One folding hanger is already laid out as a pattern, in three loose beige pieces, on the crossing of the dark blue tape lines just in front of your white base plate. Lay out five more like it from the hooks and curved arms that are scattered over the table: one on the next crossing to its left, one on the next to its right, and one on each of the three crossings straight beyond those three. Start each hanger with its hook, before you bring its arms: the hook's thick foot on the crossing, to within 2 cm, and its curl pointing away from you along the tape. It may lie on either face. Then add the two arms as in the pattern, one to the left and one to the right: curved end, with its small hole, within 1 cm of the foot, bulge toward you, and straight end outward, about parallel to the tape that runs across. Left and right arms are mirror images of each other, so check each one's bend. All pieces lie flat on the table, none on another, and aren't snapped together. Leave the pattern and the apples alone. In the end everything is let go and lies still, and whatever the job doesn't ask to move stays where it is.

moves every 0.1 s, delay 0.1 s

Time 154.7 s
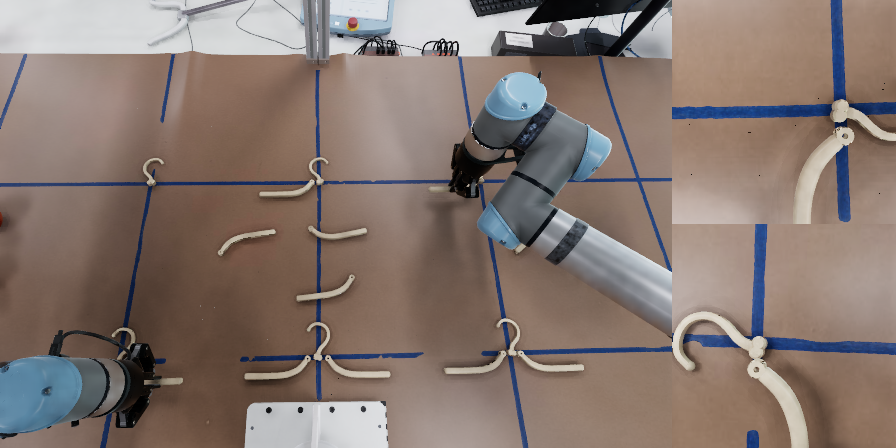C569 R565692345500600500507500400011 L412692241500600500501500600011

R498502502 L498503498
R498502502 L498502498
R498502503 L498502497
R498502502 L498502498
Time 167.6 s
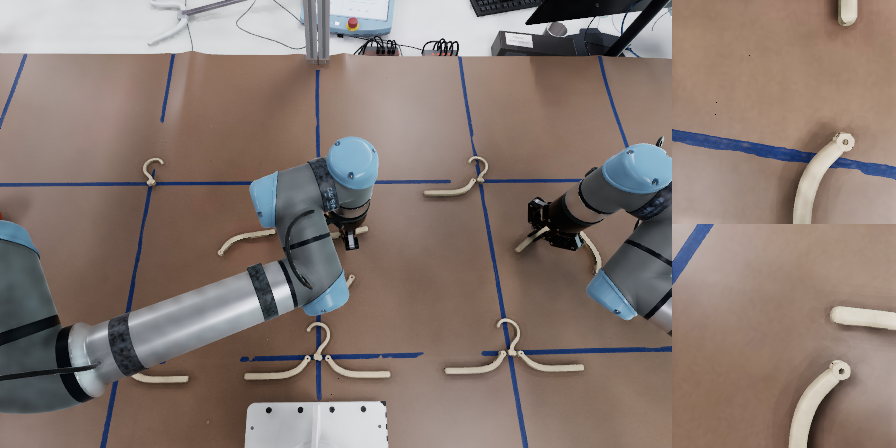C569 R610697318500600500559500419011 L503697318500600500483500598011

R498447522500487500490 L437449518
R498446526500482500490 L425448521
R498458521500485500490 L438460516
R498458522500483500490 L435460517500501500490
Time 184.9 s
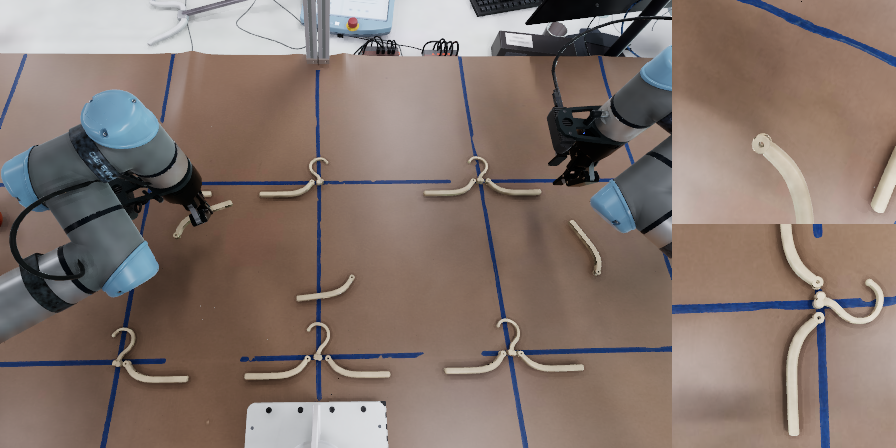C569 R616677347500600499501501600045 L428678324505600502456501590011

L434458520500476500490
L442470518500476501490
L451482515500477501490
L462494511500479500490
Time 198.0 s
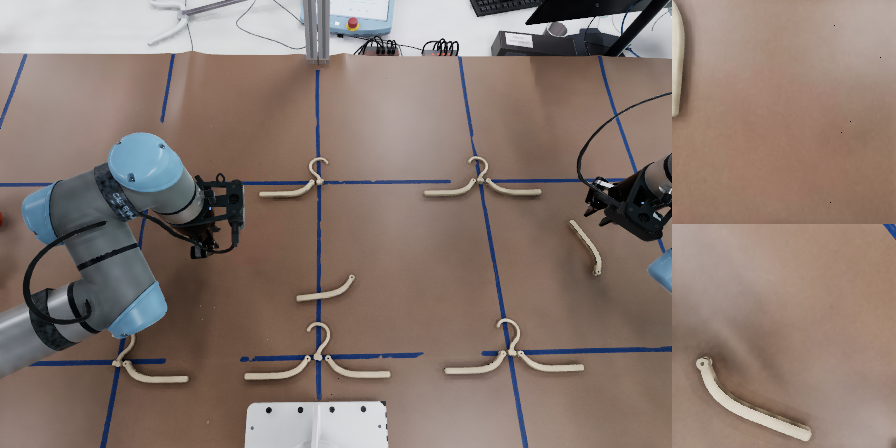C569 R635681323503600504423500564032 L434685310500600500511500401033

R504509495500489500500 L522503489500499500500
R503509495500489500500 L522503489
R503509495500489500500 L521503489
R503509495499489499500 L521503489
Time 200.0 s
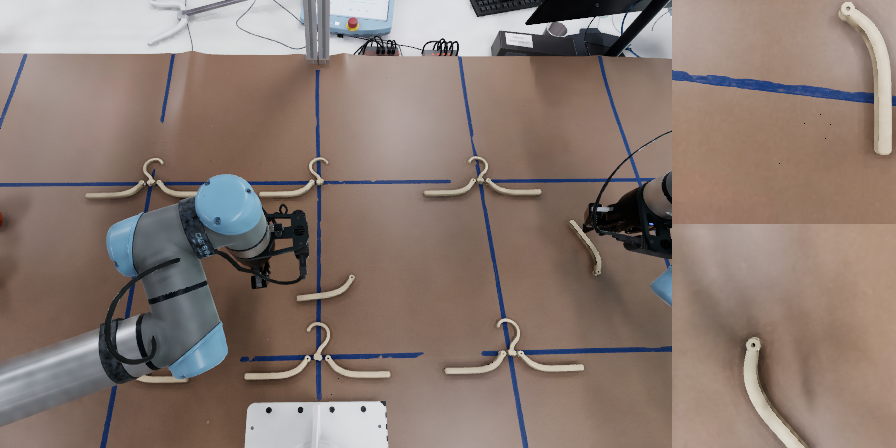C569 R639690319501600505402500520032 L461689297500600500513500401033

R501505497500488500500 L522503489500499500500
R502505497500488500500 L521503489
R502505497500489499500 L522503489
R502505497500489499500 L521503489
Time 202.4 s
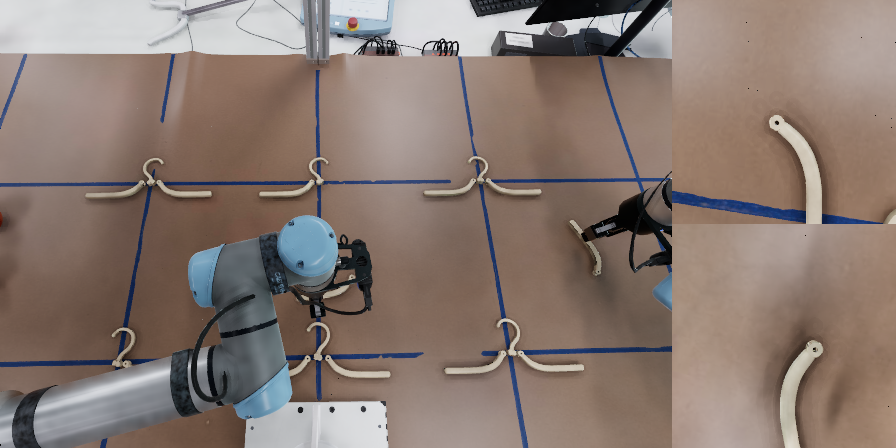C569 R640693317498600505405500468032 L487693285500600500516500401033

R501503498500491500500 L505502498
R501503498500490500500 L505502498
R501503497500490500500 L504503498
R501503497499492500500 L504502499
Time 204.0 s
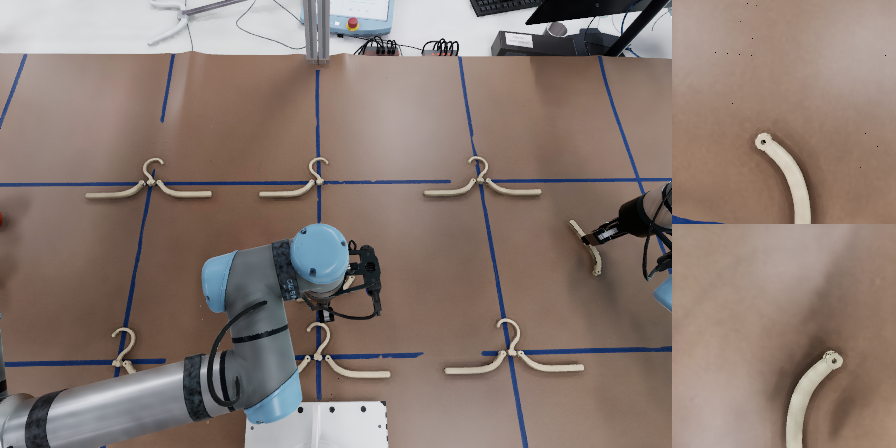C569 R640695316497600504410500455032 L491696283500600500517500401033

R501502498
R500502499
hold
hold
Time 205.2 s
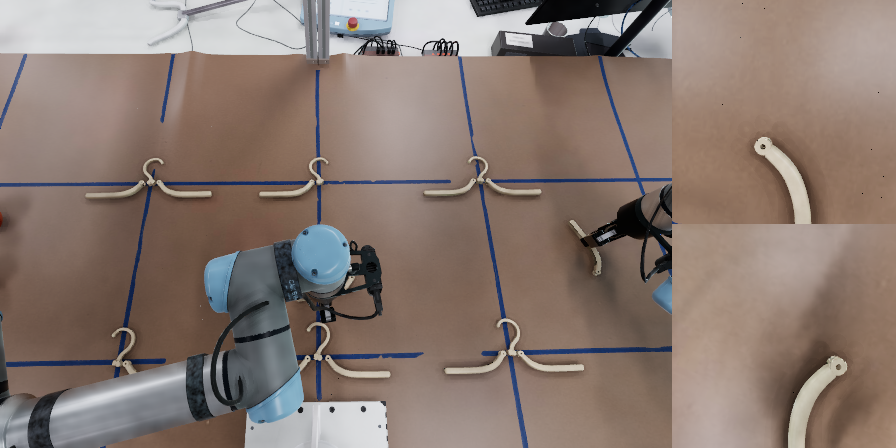C569 R641697316498600504410500456032 L491697283500600500517500401033

R501506500 L498508499
R500504500500500500468 L498506499500499501468
R500503500500500500468 L498505499500500501468
R500502500500500500468 L498504499500500501468
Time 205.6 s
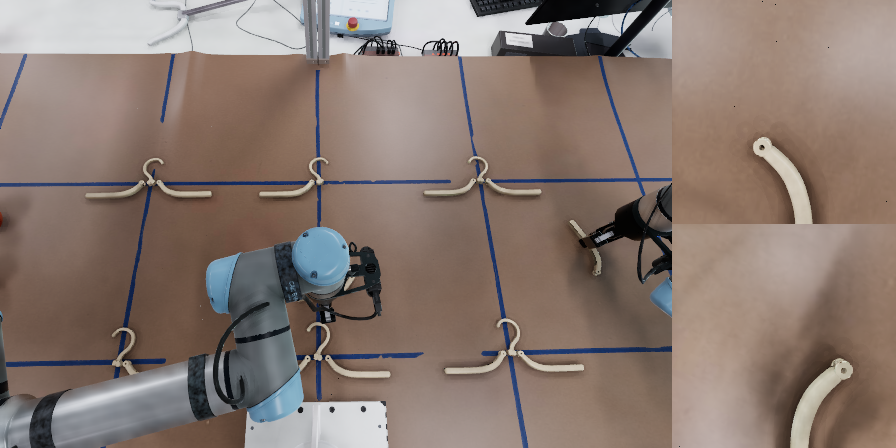C569 R641699316498600504410500456032 L491699283500600500517500402033

L499502499
R500486500500500500482 L499486499500500500476
R500470500500500500489 L500470499500500500489
R480459505500502500489 L481458493500500500489
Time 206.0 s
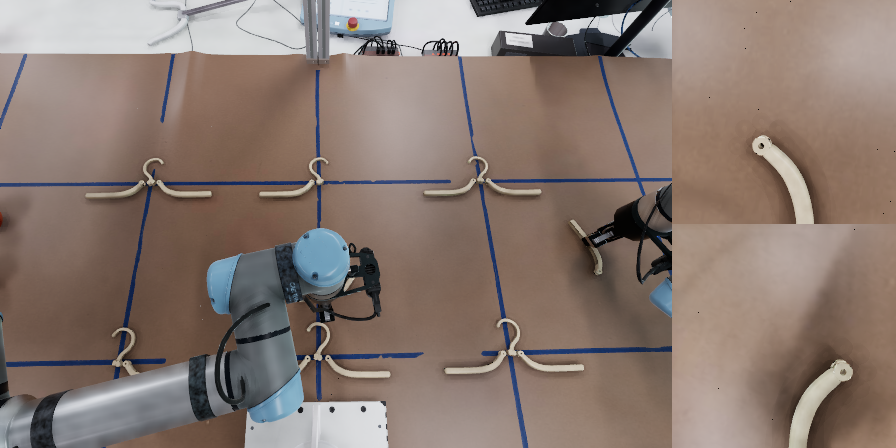C569 R641698316498600504410500456011 L491699283499600500518500402011

R462451509500503500489 L462451488500500500489
R444449513500506500490 L444448484
R431448516500509500490 L432448480
R444460513501508500490 L444460484
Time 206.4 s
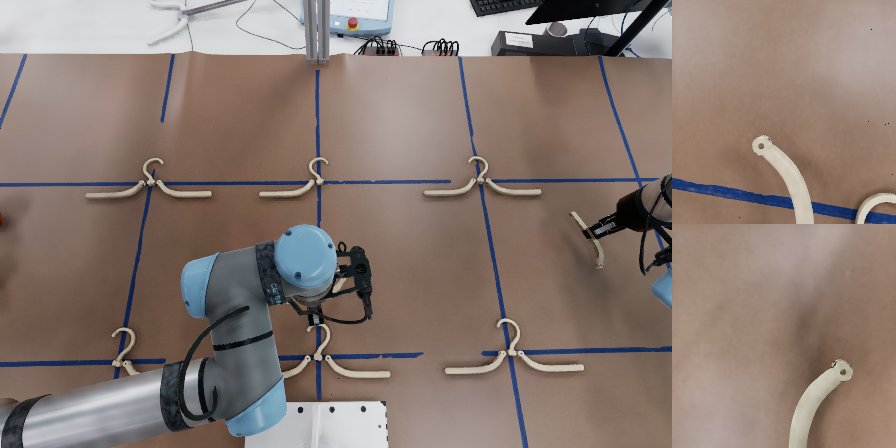C569 R636690317498600504410500457011 L486690281499600500518500402011

R441460513501509500490 L442460483
R438460514500509500490 L439459482
R431456515500510500490 L433455479500501499490
R426453517500511500490 L427452477
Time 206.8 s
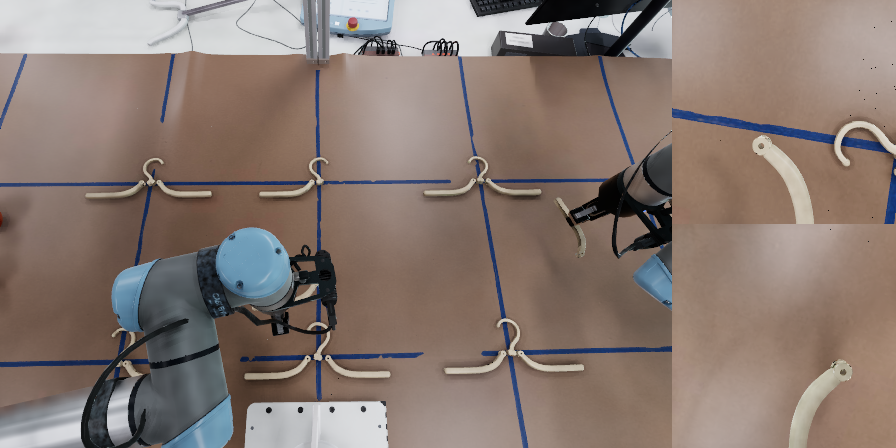C569 R619678321498600505406500465011 L469679276499600500518500402011

R442463513500509500490 L442461482
R440462513500510500490 L441460482
R438460513500510500490 L439459481
R445470512500511500490 L447469484
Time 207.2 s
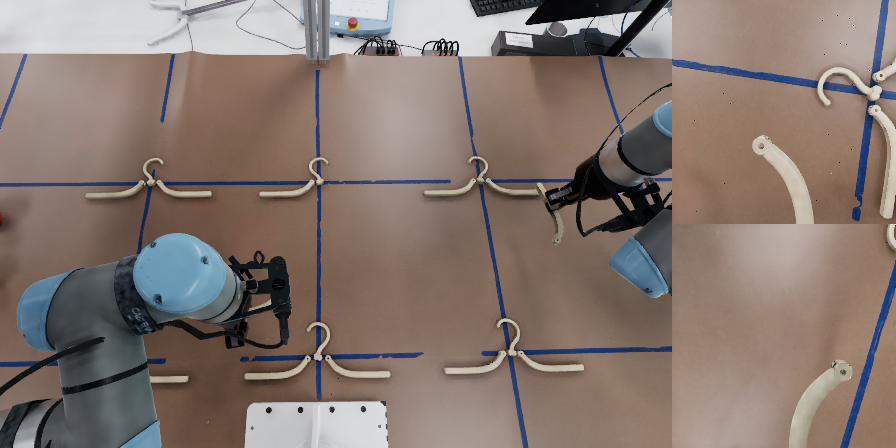C569 R604669324499600505404500473011 L454669270500600500517500401011

R453480510500512500490 L455480486
R463491508500512500490 L465491489500501500490
R470499506500512500490 L472498492
R474504505500512500490 L476503493
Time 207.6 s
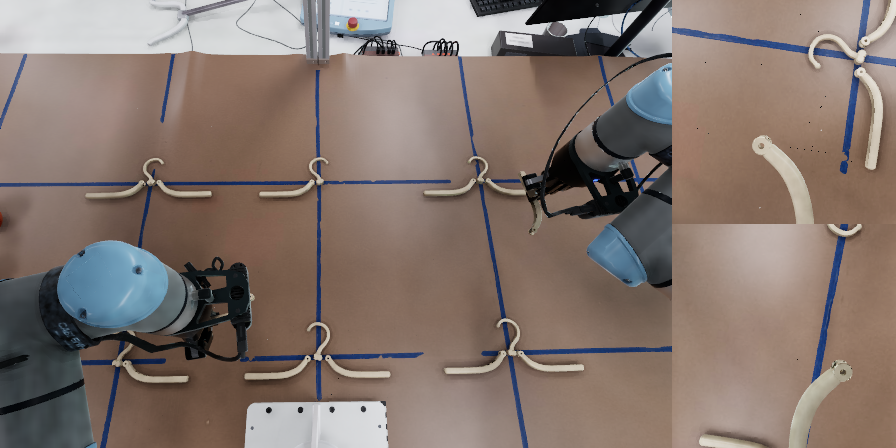C569 R592663327499600505402500482011 L443664266500600500517500401011

R476507505500513500490 L478505493
R477508505500513500490 L479506493
R477508505500513500490 L479506493
R477508505500513500490 L479506493500501500490
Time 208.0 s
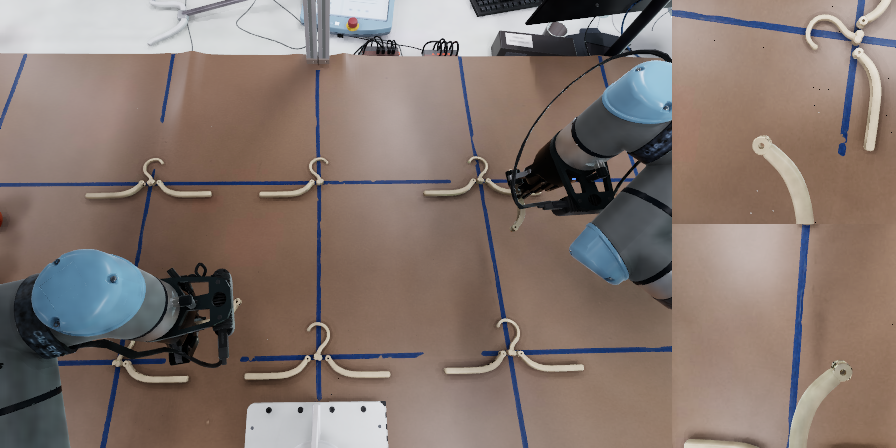C569 R586665328500600505400500492011 L437665265500600500516500401011

R478508505500513500490 L479506493
R478508505500513500490 L479507493
R478508505500513500490 L480507493
R478508505500513500490 L480507493
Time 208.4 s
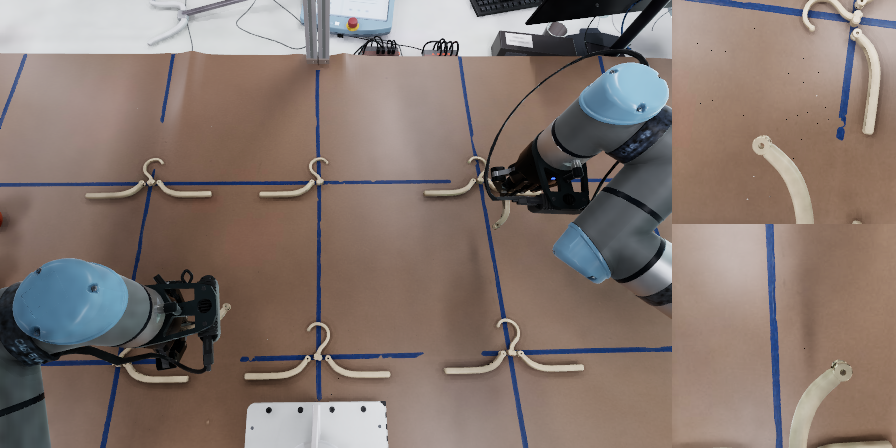C569 R580667329500600505400500503011 L432667263499600500516500401011

R477508505500512500490 L480507493500501500490
R477508505500512500490 L480506493
R478508505500512500490 L480506493
R478508505500513500490 L480506493500502499490
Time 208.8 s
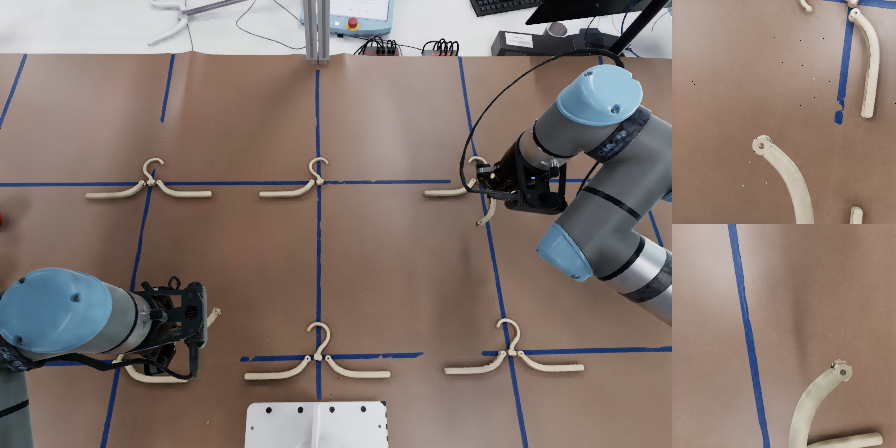C569 R575669330501600505401500513011 L427670261499600500515500401011

R478508505500513500490 L479506493
R478509505500513500490 L479507493
R478508505500513500490 L479507493
R478508505500513500490 L480507493
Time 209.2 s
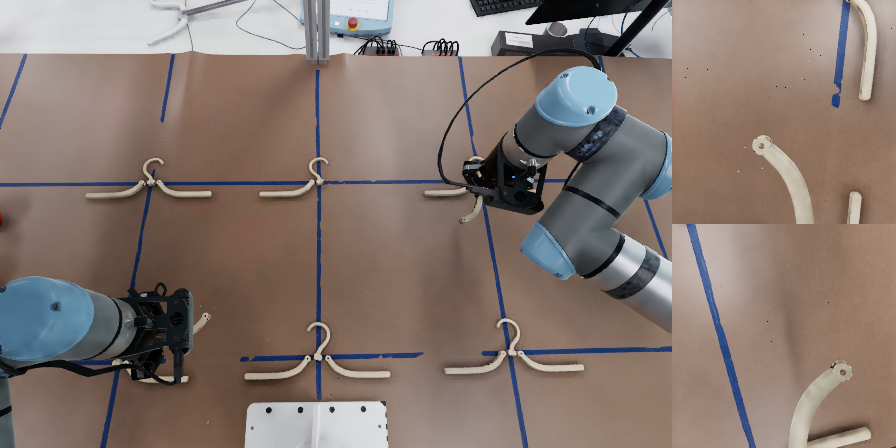C569 R569671331501600505403500524011 L422671260500600500514500401011

R477508505500513500490 L480506493
R477508505500513500490 L480506493
R477508505500513500490 L480506493
R478508505500513499490 L480506493
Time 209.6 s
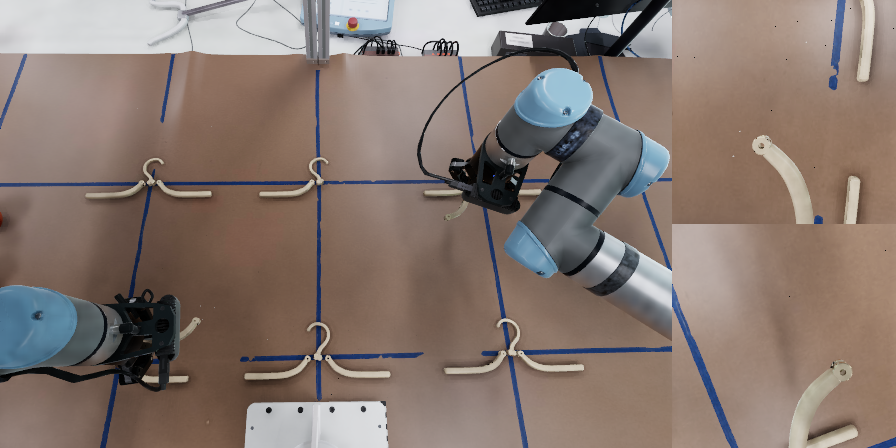C569 R564673333501600505406500534011 L418674258500600500514500401011

R478508505500513499490 L480507493500501500490
R478509505500512500490 L480507493
R478509505500512500490 L480507493
R478509505500512500490 L479507493
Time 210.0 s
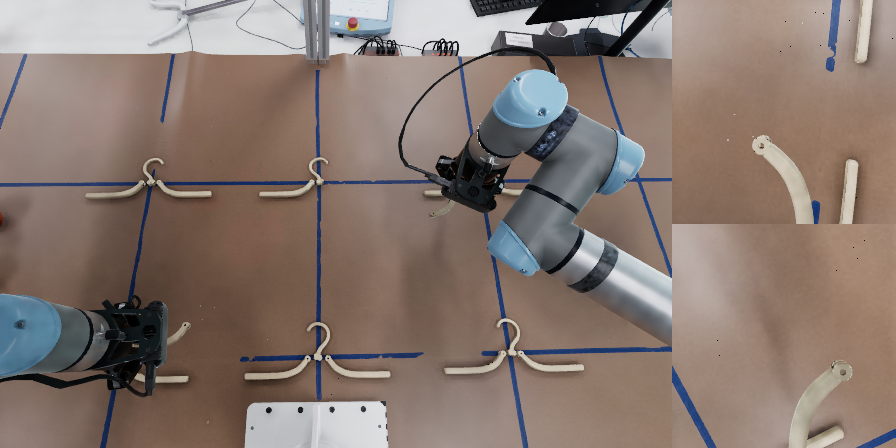C569 R558675334502600505410500544011 L413675256500600500513500401011

R477508505500513500490 L479507493
R477508505500513500490 L479508493
R477508505500513500490 L479508493500501500490
R477508505499513500490 L479508493
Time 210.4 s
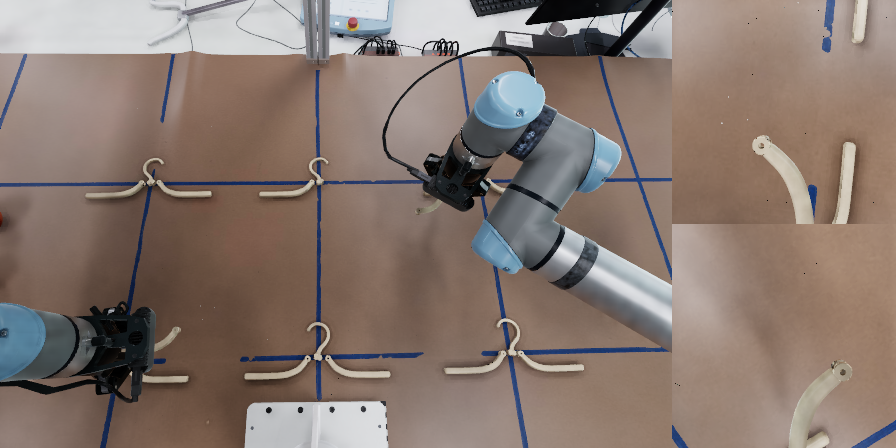C569 R553677335503600505415500553011 L408677254500600500513500401011

R477508505499513500490 L479508493
R477508505500513500490 L479507493
R478508505500513500490 L479507493
R478508505500512500490 L479507493500501500490
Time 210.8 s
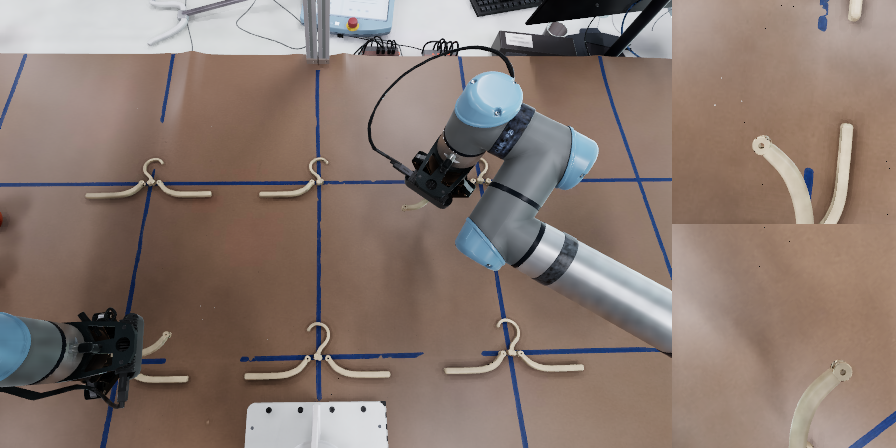C569 R547679336503600504422500562011 L403679253500600500512500401011

R478508505500512500490 L479508493
R477508505500512500490 L479508493
R477508505500513500490 L479508493
R477508506500513500490 L479508493
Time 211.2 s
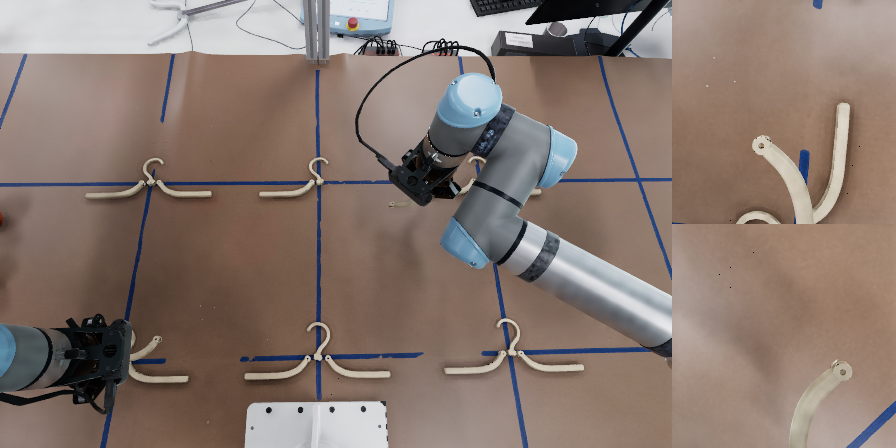C569 R542681337504600504428500570011 L398681251500600500511500401011

R477508506500513500490 L479508493500501500490
R477508506500513500490 L479508494
R477508505500512500490 L479507494
R477508505500512500490 L479507494
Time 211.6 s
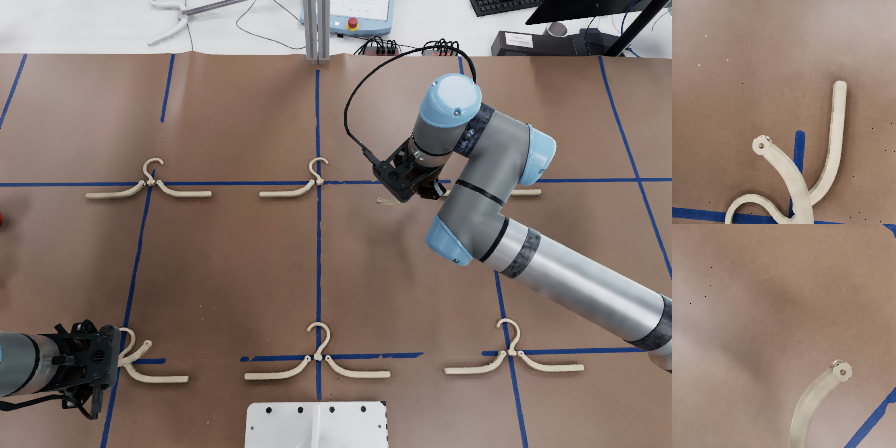C569 R537683338504600503436500577011 L393683249500600500511500401011

R477508505500512500490 L479507493
R477508505500513500490 L479508493500501500490
R477508505500513500490 L479508493
R477508505500513500490 L479508493
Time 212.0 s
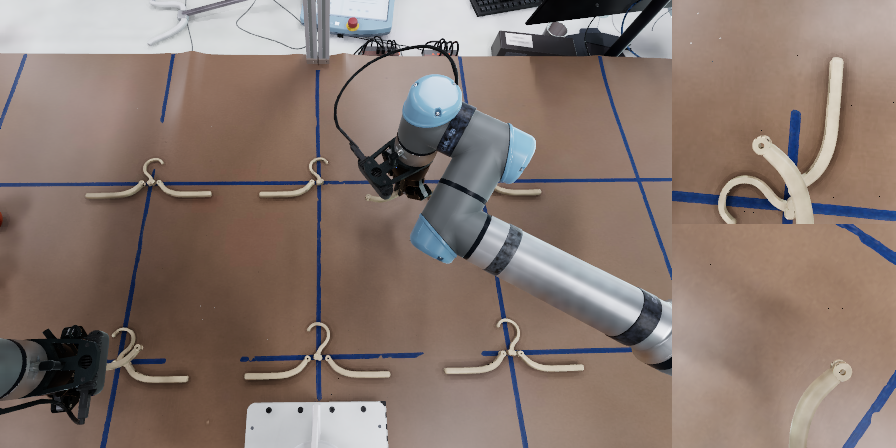C569 R531685339504600503445500583011 L388685247500600500510500401011

R477508505500513500490 L479508493
R477508505500513500490 L479508493
R477508505500513500490 L479507493
R477507505500513500490 L480507494500501500490
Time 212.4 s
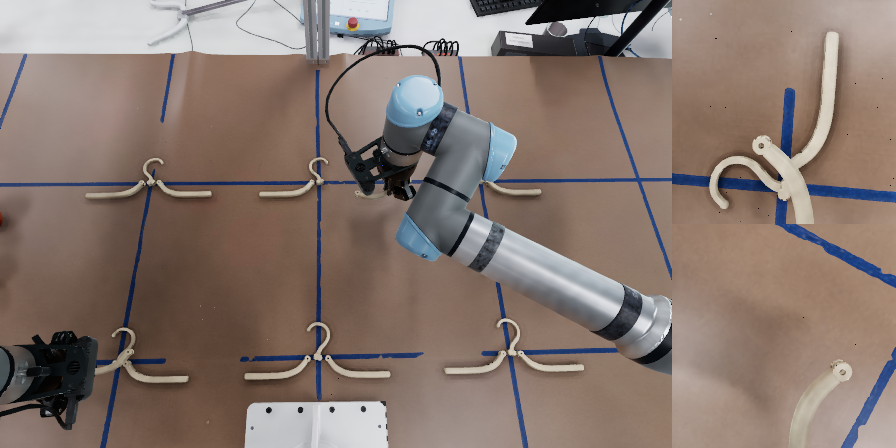C569 R526687340505600502453500588011 L384687246500600500510500400011

R478507505500513500490 L481507494
R479507505500512500490 L482506494
R481506505500511500490 L483506495
R484505504500509500490 L486504496
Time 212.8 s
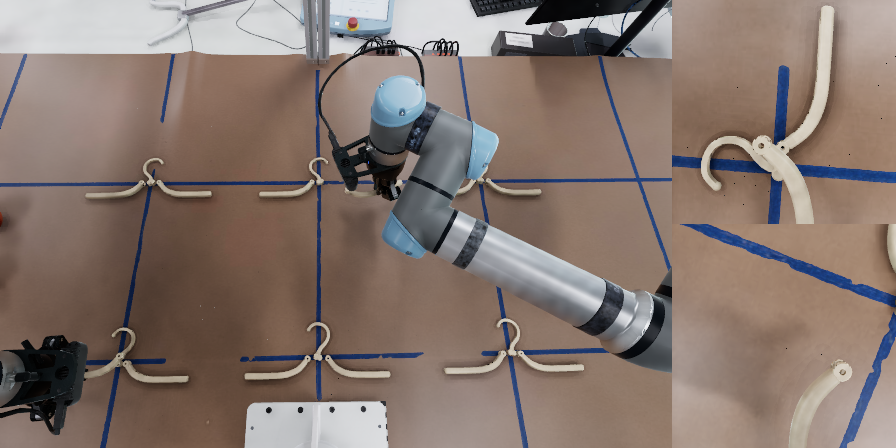C569 R521689341505600502464500593011 L379689244500600500509500400011

R486505504500510500490 L488504496
R487504503500510500490 L489504496500501500490
R487504503500511500490 L490504496
R488504503500511500490 L490503497
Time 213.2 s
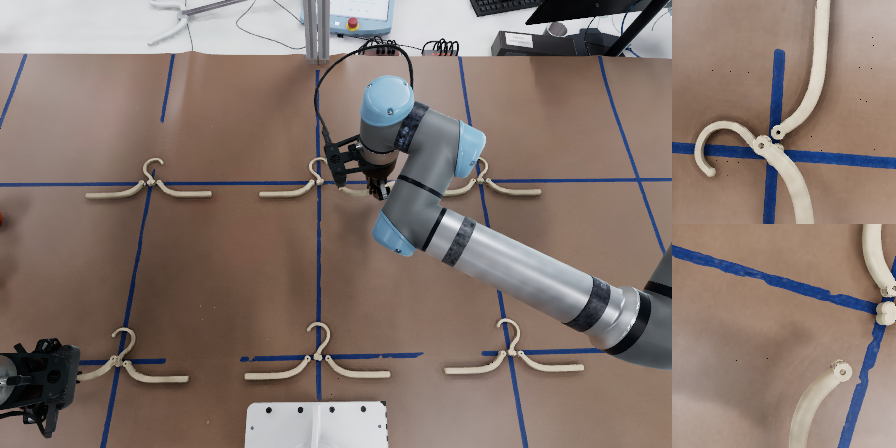C569 R517690342505600501471500596011 L376690243500600500509500400011

R490503502500509500490 L491503498
R491503502500510500490 L492502498
R492502502500510500490 L493502498
R492502502500511500490 L493502498
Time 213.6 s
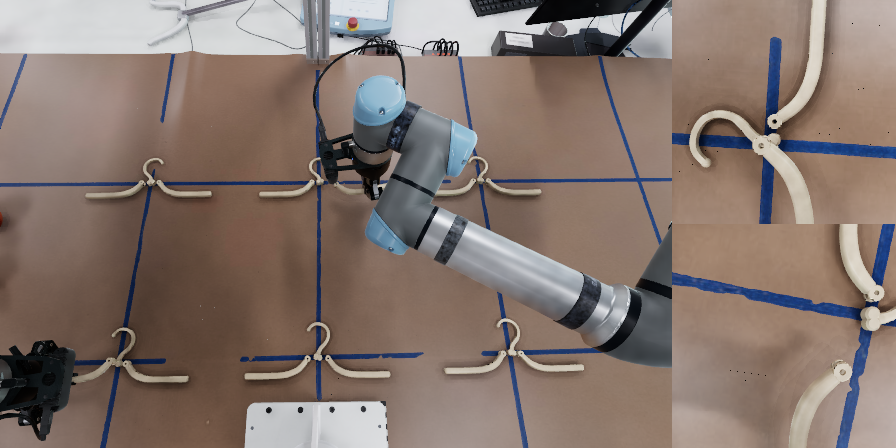C569 R514691343505600501480500598011 L373691242500600500508500400011

R492502502500511500490 L493502498500501500490
R493502501500509500490 L494501498
R494502501500509500490 L495501498
R494501501500509500490 L495501498
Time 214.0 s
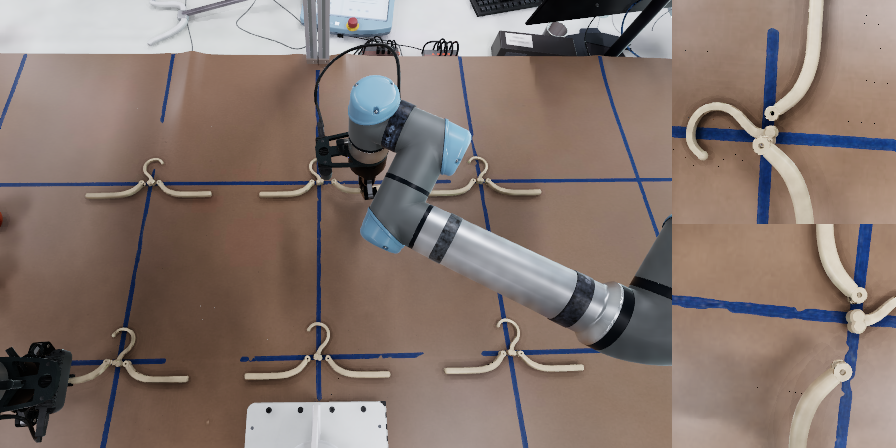C569 R513692343505600500488500599011 L372692242500600500508500400011

R495501501500508500490 L497501499
R496501501500508500490 L497501499
R496501500500509500490 L497501499
R497500500500508500490 L497501499
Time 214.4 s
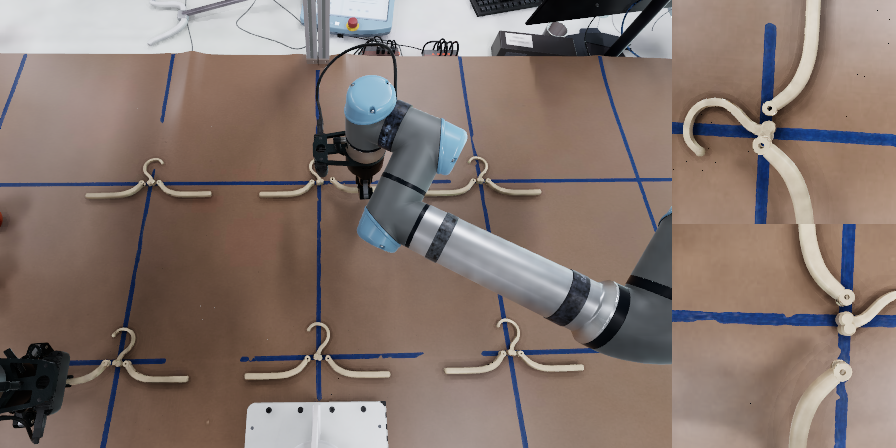C569 R512692343506600500495500600011 L371692241500600500507500400011

R496500500500506500490 L497500499
R496500500500504501490 L496500499
R496501500 L496500499
R496501501 L496501499
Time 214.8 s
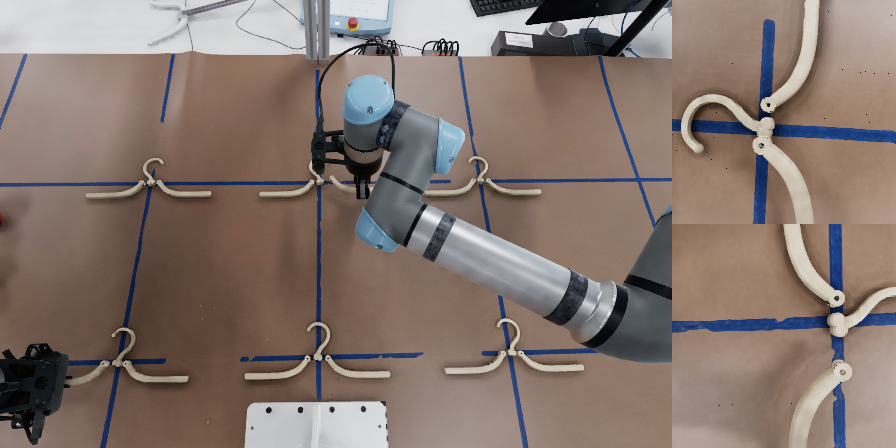C569 R511693344506600500501500600011 L370693241500600500507500400011

R496501501 L496501499
R496501501 L497501499
R495501501 L497501499
R495501501 L497501499
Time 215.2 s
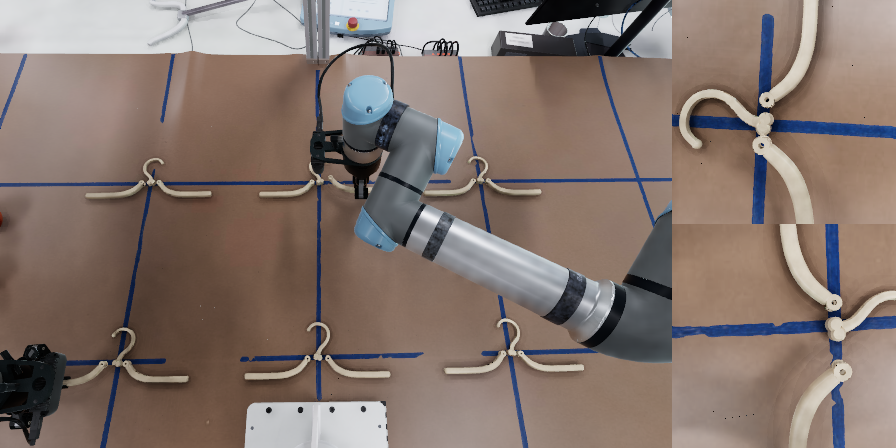C569 R510693344505600500502500600011 L369693241500600500507500400011

R496501500 L497500499
R497500500 L497500499
R498500500 L498500499
hold
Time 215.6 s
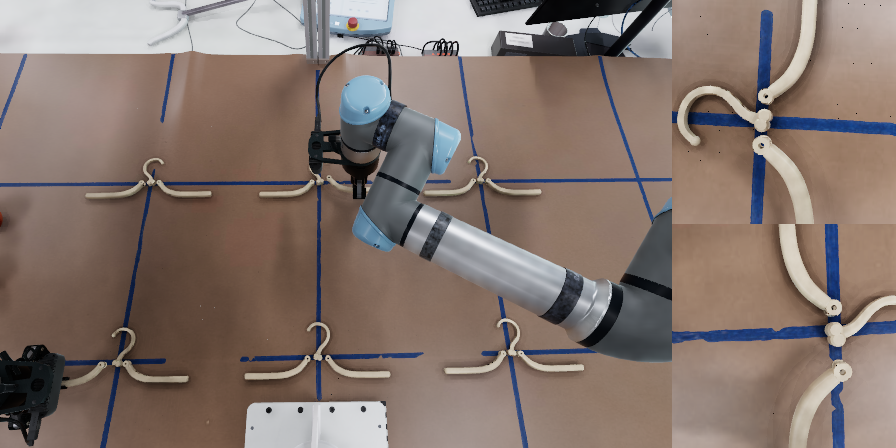C569 R509693344505600500502500600011 L369693241500600500507500400011

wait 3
R499503500 L499502501500501500490
R499506501 L498505501
R499509501 L498509501
R499511501 L499511501
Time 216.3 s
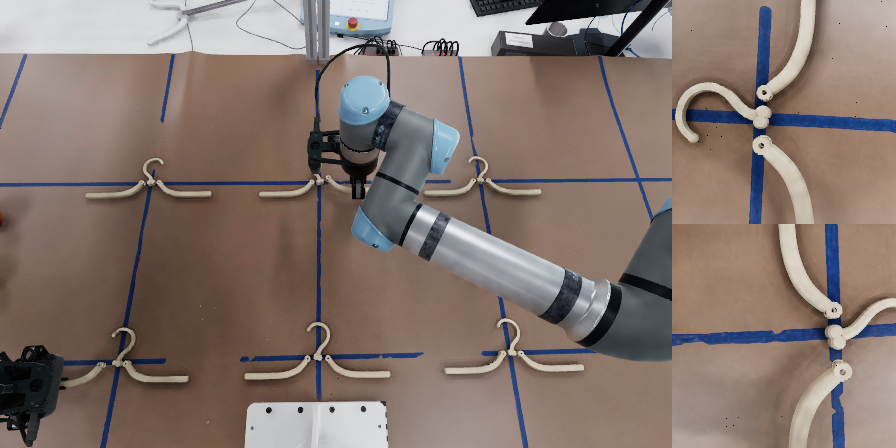C569 R509694344505600500502500600011 L368694240500600500507500400011

R500512501 L501512501
R500513500 L502513501
R500510500 L502510501
R500507500 L502507501
